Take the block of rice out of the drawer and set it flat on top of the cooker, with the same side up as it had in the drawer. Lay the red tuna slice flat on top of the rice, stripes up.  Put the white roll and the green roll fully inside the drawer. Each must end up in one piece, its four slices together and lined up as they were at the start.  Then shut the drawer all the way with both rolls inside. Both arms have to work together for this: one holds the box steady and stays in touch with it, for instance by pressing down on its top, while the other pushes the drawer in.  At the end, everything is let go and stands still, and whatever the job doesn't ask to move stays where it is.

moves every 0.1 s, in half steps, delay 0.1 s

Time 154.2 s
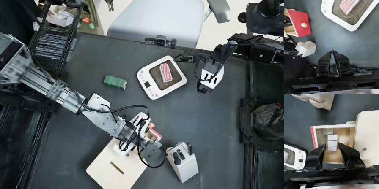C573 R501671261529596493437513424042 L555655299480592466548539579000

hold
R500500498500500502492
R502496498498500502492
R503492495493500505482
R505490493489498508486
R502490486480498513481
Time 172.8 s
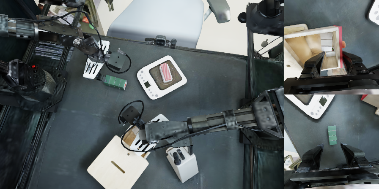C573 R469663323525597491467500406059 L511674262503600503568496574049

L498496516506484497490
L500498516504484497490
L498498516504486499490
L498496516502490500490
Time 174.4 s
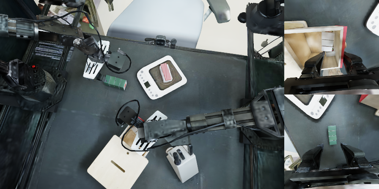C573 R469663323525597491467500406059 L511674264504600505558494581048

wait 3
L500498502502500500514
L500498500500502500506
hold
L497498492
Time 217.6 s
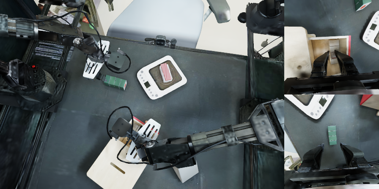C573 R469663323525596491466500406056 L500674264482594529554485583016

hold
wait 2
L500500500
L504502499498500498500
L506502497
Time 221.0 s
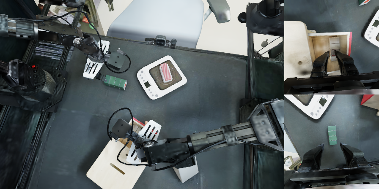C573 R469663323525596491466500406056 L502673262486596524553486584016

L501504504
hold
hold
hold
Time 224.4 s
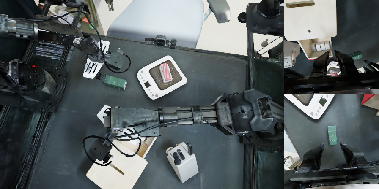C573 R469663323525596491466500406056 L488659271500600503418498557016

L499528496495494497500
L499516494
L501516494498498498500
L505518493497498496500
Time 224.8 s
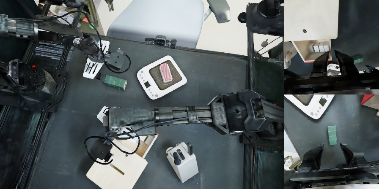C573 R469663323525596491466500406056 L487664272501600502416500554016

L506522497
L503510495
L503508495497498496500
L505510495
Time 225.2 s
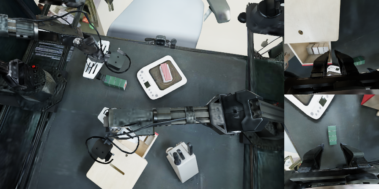C573 R469663323525596491466500406056 L488668272503600502416502554016

L503508495
L501506492
L503508493498500498500
L505504493
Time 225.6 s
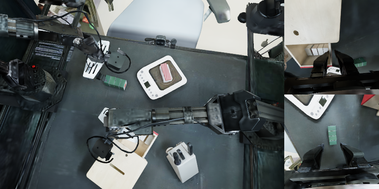C573 R469663323525596491466500406056 L488670272504600501416503554016

L505498493
L503494495
L503494495
L505494495
L503494495
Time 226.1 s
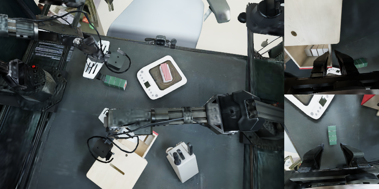C573 R469663323525596491466500406056 L488671272504600501416503554016

L501492494
L501492496
L501492496
L500494498
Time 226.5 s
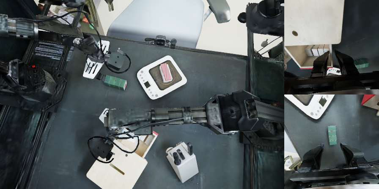C573 R469663323525596491466500406056 L488672272506600500416504554016

L498490498
L498490498
L498490498
L498492498
L498492498
L498494500
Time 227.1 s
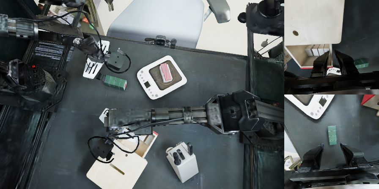C573 R469663323525596491466500406056 L488671272505600500416504554016

hold
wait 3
L496500501
L494502503
L492506503
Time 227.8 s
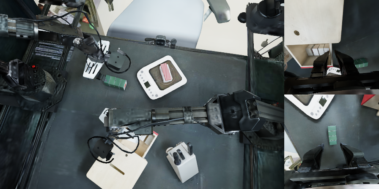C573 R469663323525596491466500406056 L488670272505600500416504554016

L492510503
L494518503
L496526503
L499532504
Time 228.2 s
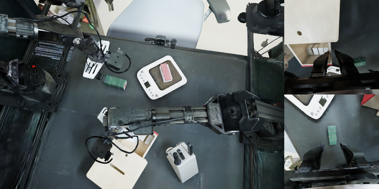C573 R469663323525596491466500406056 L487668271503600500416503554016

L499534504
L499532504
L501532504
L501532506
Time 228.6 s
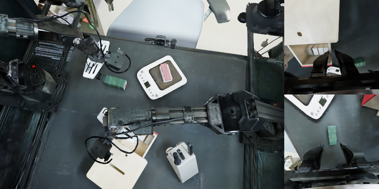C573 R469663323525596491466500406056 L487668271503600500416502554017

L503532504
L503534506501500494500
L503524504
L501512504
hold
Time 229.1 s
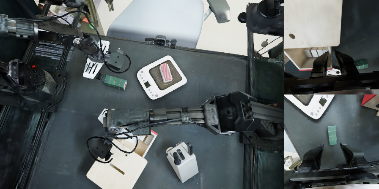C573 R469663323525596491466500406056 L487672272505600500416504554017

hold
hold
hold
L500504502
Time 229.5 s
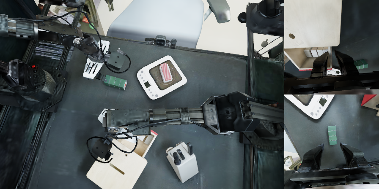C573 R469663323525596491466500406056 L487672272505600500416504554017

L500504500
L500506500
L502510500
L502510500
L502512502
L502510502
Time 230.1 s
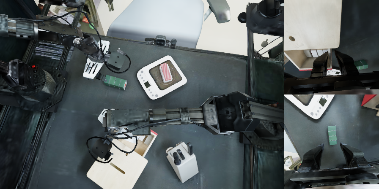C573 R469663323525596491466500406056 L487673271505600500416504554017

L502508502
L504508501
L502506502
L504506501
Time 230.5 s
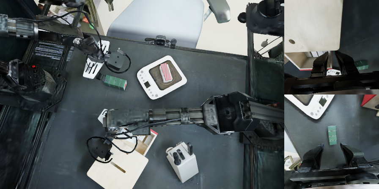C573 R469663323525596491466500406056 L487674272505600500416504554017

hold
hold
hold
hold
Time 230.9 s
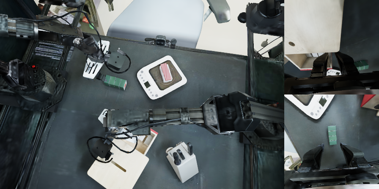C573 R469663323525596491466500406056 L487674272505600500416504554017

hold
L504500499
L506500497
L508500497
L508502497
L508500497
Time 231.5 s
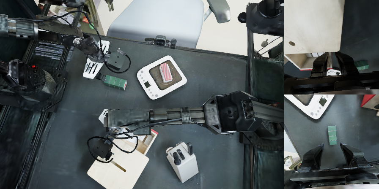C573 R469663323525596491466500406056 L487674272504600500416503554017

L506502497
L506500497
L506500497
L506500497
L503500495
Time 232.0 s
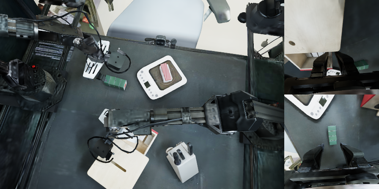C573 R469663323525596491466500406056 L487674272504600500416503554017

L503500495
L503500495
L501500496
hold
L501502496
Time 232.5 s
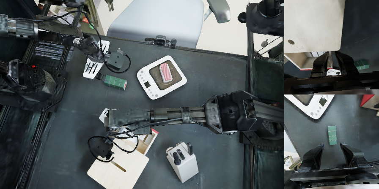C573 R469663323525596491466500406056 L487674272504600501416503554016

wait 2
L501500496
L503502495
L505500493
L505500493
L505502493
L503500493
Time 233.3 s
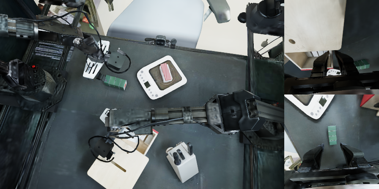C573 R469663323525596491466500406056 L488674272504600501416503555016

L501500494
L501500494
L501500494
L501500494
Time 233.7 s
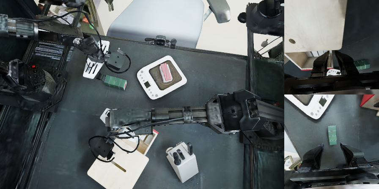C573 R469663323525596491466500406056 L488674272504600500416503555016

L501500494
L501500494
L501500496
L501500494
L501500496
L501500496
L501502494
L501502496
L499500496
L499500496
L499500496
L499496496500498502500
L498488498
L494484501503496506500
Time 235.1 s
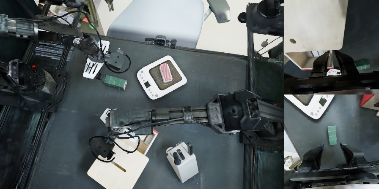C573 R469663323525596491466500406056 L488674272504600501416503555016

L490482503505496507500
L485482506505496509500
L481482509506498511500
L484484513503500510500
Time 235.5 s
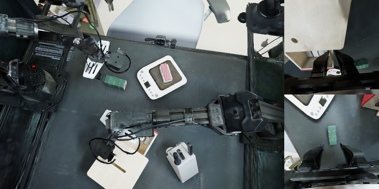C573 R469663323525596491466500406056 L488673271503600503415501553016

L486486514503500508500
L489486518501502508500
L491486520501502508500
L489484520501502508500
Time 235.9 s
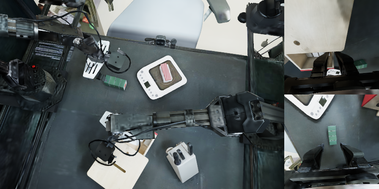C573 R469663323525596491466500406056 L488673271502600503415500552016

L489486518501502506500
L492488515
L492490515
L492490515
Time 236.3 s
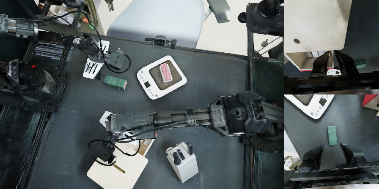C573 R469663323525596491466500406056 L487673271501600504415499552016

L494492513
L496494511
L499496504
L499496506
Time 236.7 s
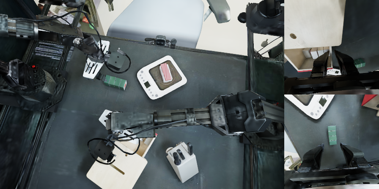C573 R469663323525596491466500406056 L487672272500600504415498553016

L499496506
L499496506
L499496504
L498496502
L498496502
hold
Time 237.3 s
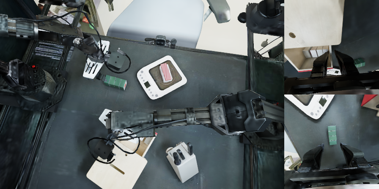C573 R469663323525596491466500406056 L487672272499600504415498553017

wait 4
L500502498
L500504498
L502506498
L502510498
L502510498
L504512497
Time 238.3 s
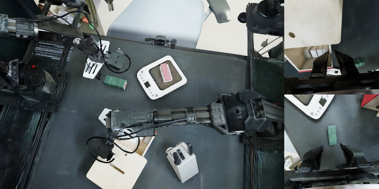C573 R469663323525596491466500406056 L486672273499600504415497553017

L506514497
L506518497
L505516495
L508516497
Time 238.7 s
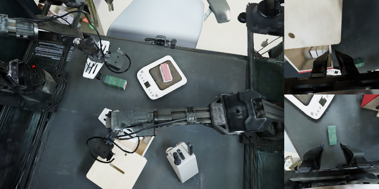C573 R469663323525596491466500406056 L486672273498600504415496553017

L508516497
L507514495
L507514495
L508516497
L506512497
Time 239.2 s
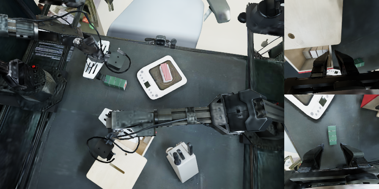C573 R469663323525596491466500406056 L486672273498600504415496553017

L505510495
L503508495
L503508495
L503508495
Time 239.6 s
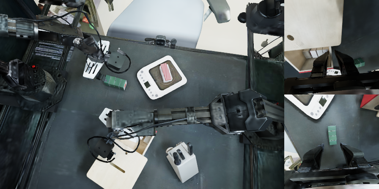C573 R469663323525596491466500406056 L486673273498600504415496553017

L503508495
L503508495
L501506496
L501506496
L501504496
L502506498
L501504496
L501502496
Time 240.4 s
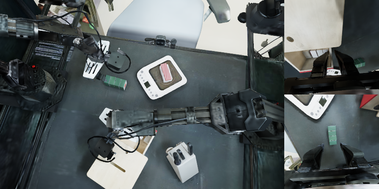C573 R469663323525596491466500406056 L486673273498600504415496553016

hold
hold
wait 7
L501502496
L501502494
